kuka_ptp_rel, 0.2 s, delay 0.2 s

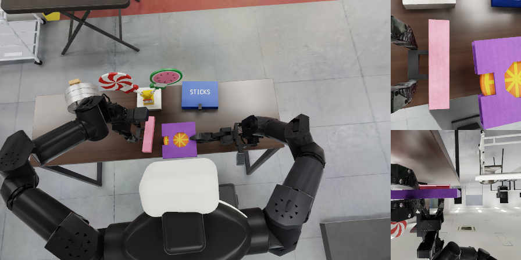R joints -62 -37 116 -61 51 -30 -65, 363 -41 99, 2 100 0, 0 0 100, 15. L joints -84 52 -106 -103 23 35 -52, 420 187 78, -6 -25 -97, -99 16 2, 52. Camera 38 -32 1269, 30 -2 -95, -11 -99 -1

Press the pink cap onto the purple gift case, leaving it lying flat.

R: PTP_REL {A1 0.27, A2 0.17, A3 -0.48, A4 -0.34, A5 -0.71, A6 0.98, A7 1.02}
R: GRIP(0.0)
L: PTP_REL {A1 0.64, A2 0.98, A3 1.39, A4 -2.10, A5 0.36, A6 2.88, A7 0.73}
L: GRIP(10.7)
